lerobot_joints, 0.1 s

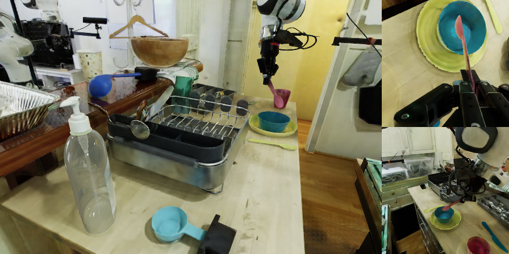R joints -41 27 -1 -90 15 93 -20, 469 -331 161, -14 45 -88, 47 81 34, 4. Camera 392 585 378, 37 -81 -45, -91 -42 2
{"j1.pos": -40.9, "j2.pos": 26.6, "j3.pos": -1.1, "j4.pos": -90.1, "j5.pos": 14.9, "j6.pos": 93.2, "j7.pos": -19.6, "grip.pos": 5}

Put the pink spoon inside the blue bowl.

{"j1.pos": -40.7, "j2.pos": 28.5, "j3.pos": 0.0, "j4.pos": -91.1, "j5.pos": 16.6, "j6.pos": 91.9, "j7.pos": -20.6, "grip.pos": 0}
